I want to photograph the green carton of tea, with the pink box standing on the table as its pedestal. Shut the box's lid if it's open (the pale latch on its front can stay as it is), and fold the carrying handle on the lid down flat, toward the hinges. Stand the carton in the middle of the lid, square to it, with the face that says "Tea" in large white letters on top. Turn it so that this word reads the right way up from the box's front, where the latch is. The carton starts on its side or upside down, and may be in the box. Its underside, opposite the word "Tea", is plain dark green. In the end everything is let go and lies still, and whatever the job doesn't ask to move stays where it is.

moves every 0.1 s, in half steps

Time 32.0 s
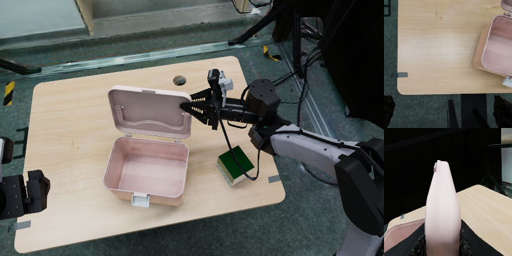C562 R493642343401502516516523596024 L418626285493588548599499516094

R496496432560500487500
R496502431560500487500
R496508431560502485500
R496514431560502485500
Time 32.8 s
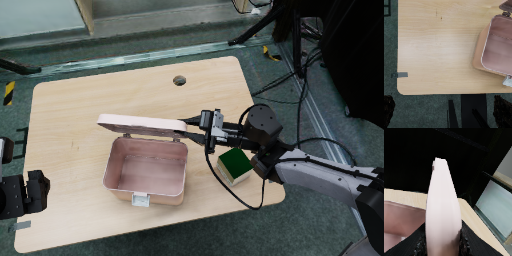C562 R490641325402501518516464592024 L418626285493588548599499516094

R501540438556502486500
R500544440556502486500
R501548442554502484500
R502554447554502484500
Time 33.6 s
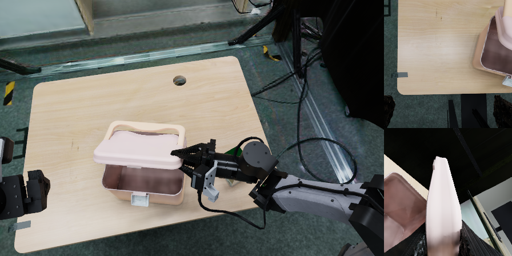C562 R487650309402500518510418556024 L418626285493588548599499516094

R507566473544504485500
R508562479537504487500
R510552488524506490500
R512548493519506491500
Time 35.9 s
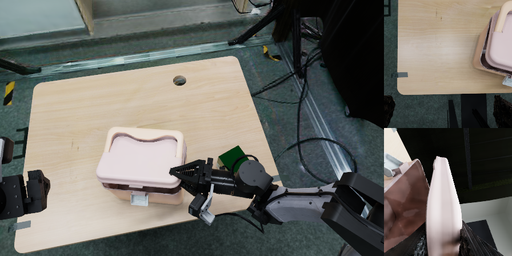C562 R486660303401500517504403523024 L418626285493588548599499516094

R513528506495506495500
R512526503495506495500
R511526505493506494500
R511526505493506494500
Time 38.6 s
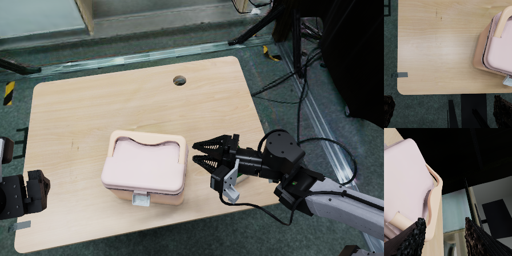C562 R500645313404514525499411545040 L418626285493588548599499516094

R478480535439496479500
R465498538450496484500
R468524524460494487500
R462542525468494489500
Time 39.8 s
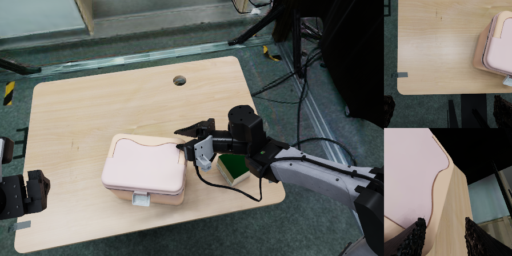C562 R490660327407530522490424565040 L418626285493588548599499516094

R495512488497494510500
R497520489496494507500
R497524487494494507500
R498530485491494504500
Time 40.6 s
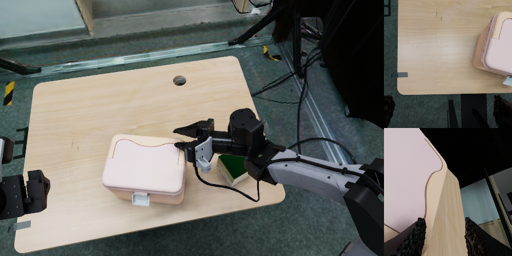C562 R489659328406523523495420560040 L418626285493588548599499516094

R503548480483494495500
R503548480483494495500
R505548481481494493500
R505548481481494493500
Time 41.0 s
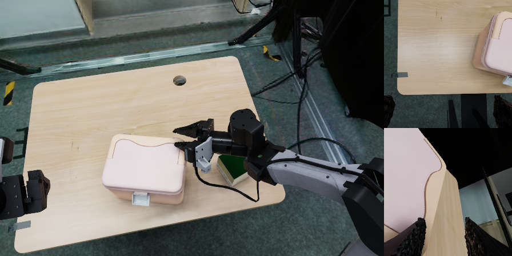C562 R488659328405523523496420559040 L418626285493588548599499516094

R505548481481494493500
R505550481481494493500
R505548481481494493500
R505548481481494493500
R505550481481494493500
R505548481481494493500
R505550481481494493500
R505550481481494493500
R503548480481494493500
R503548480481494493500
R505548481481494493500
R505548481481494493500
R505550481481494493500
R505550481481494493500
R505550481481494493500
R505548481481494493500
R505548481481494493500
R503548480481494493500
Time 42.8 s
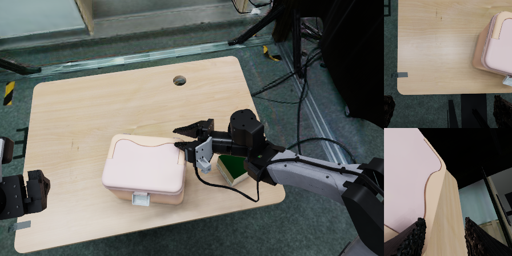C562 R488659328405522523496420559040 L418626285493588548599499516094

R503548480481494493500
R505548481481494493500
R505526481481494493540
R505502481482494491540
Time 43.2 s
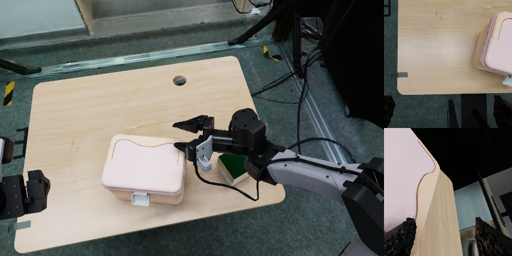C562 R488656329405518525499418557068 L418626285493588548599499516094

R504492476477494487536
R506488471473492484516
R513456468473494486508
R521426469474494489500
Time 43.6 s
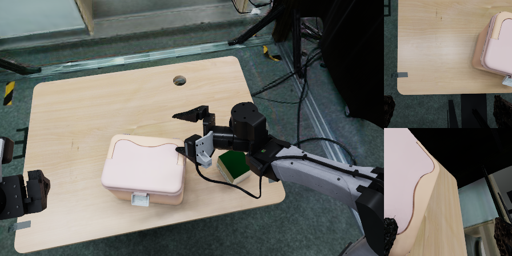C562 R489654328406526523494423563093 L418626285493588548599499516094

R529424471469504491500
R532426476466512497500
R537456479459522497500
R537486487455528496500
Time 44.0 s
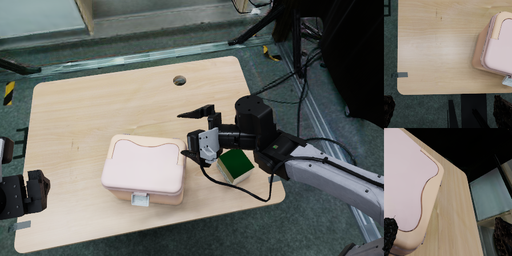C562 R493650325409535523494435575093 L418626285493588548599499516094

R540500490455534496500
R541508488455536496500
R544512483457538497500
R544512483457538497500
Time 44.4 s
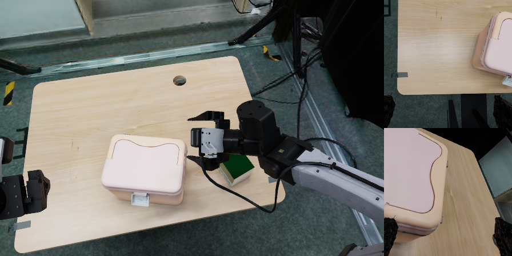C562 R498655324416545529504452588093 L418626285493588548599499516094

R548514482459540497500
R550512485461542498500
R552514483463542498500
R553514481463544500500
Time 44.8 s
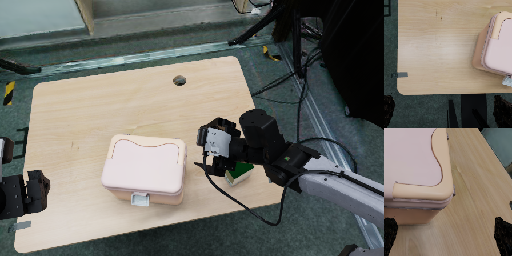C562 R504661322424555534518467593093 L418626285493588548599499516094

R555514482465544501500
R555516480467546499500
R557514481469548500500
R560516479469548500500
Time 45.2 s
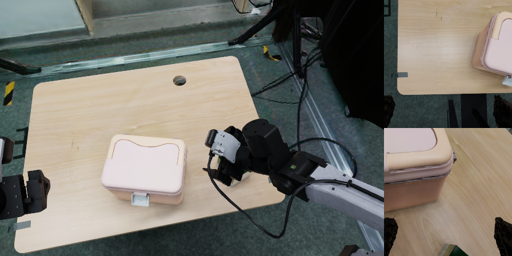C562 R512667320434564539536482591093 L418626285493588548599499516094

R564516480471550498500
R566516481473552499500
R568518479475552499500
R570518478475554499500
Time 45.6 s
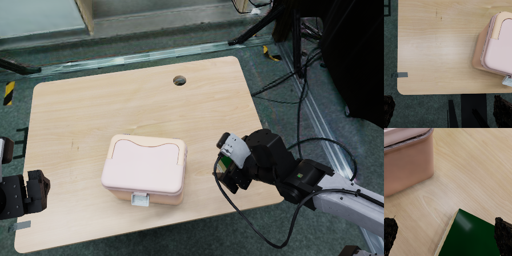C562 R522674316448574543558494581093 L418626285493588548599499516094

R570516480480552499500
R564510480484548500500
R555506482487542501500
R539496488493530502500
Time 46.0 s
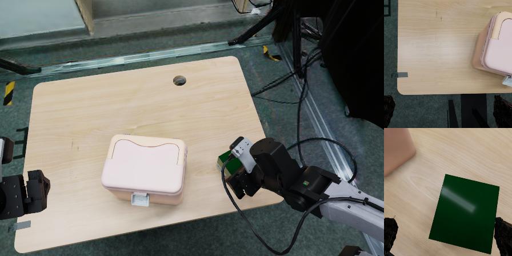C562 R530678313460579545574499568093 L418626285493588548599499516094

R532494490496526501500
R529492492498522501500
R530492490499522502500
R530492490499520502500
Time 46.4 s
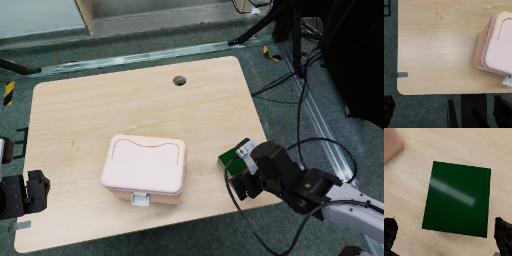C562 R534680312465581546580500561093 L418626285493588548599499516094

R525490490499518502500
R525490492499518502500
R525490490499516502500
R521490491501514502500
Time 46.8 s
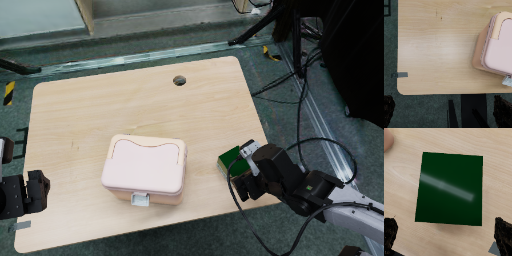C562 R537681312469583547583500555093 L418626285493588548599499516094

R517486492503512503500
R512484495503508503500
R509484496503506505500
R507482498503506505500
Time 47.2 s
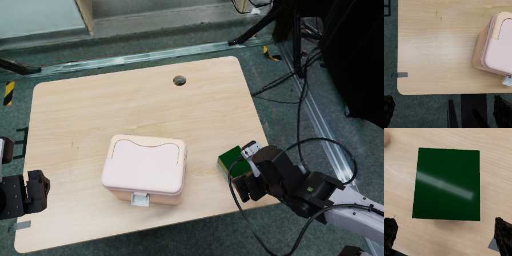C562 R537681311470583547584500554093 L418626285493588548599499516094

R507482498503506505500
R507482498503506505500
R507482498505504504500
R507482498505504504500
R507482498505504504500
R507482498505504504500
R507482498505504504500
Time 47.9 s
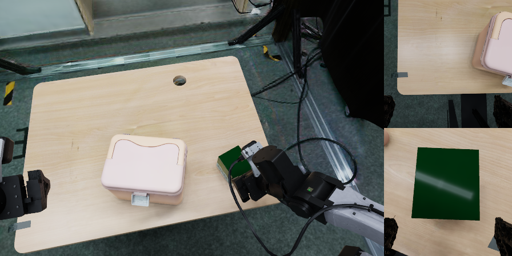C562 R538681311470583547585500553093 L418626285493588548599499516094

R507482498505504504500
R504484499503504503500
R502492499
hold
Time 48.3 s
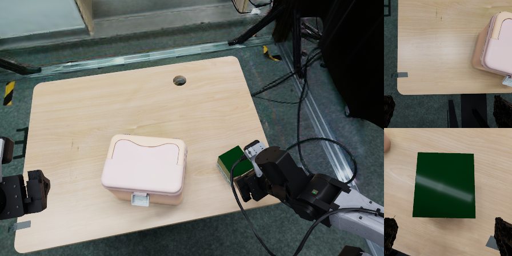C562 R538679311470581550585500552093 L418626285493588548599499516094

hold
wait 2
R493510509
R485522517
R480536526
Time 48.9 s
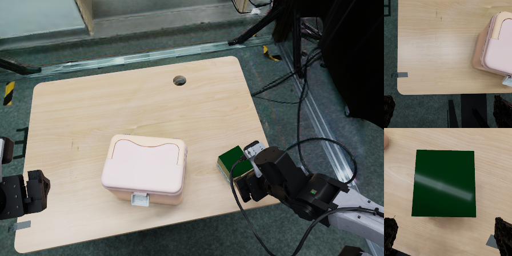C562 R538681311471582549586500552093 L418626285493588548599499516094

R474544532
R473544538
R470540541504500507500
R475524537506500508500
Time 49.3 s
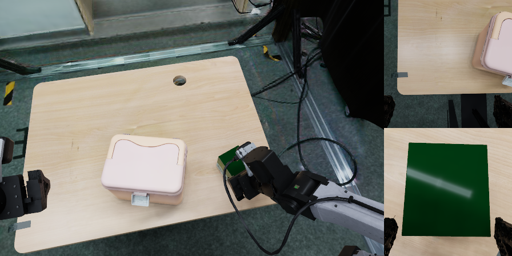C562 R535688314473584547586499552093 L418626285493588548599499516094

R476522535506500508500
R478520533506500508500
R480526534505498505500
R486520529503500505500
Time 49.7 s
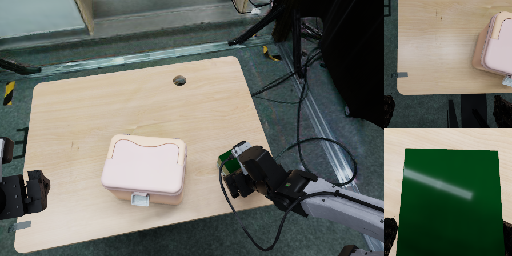C562 R533692316472583548586499551093 L418626285493588548599499516094

R486516527505498505500
R486512527504498507500
R484516527504498507500
R487518525
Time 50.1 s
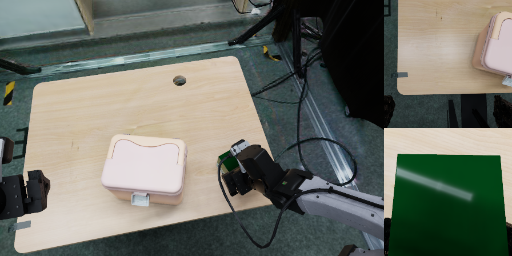C562 R533693318472583549586499551093 L418626285493588548599499516094

R485520523
R485518523
R488514520
R489508516
